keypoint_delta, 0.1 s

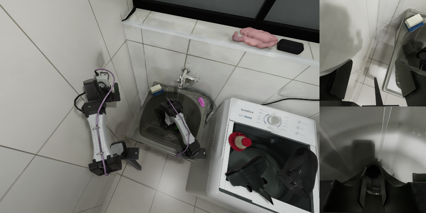R 117 1129 570, 42 45 79, 87 3 -49, 25. L -285 667 471, 2 53 84, 100 -1 -1, 87. Camera 985, 0 87 50, 100 0 0

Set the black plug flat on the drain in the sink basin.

R503502496526503484482500508 L500500500500500500500500500
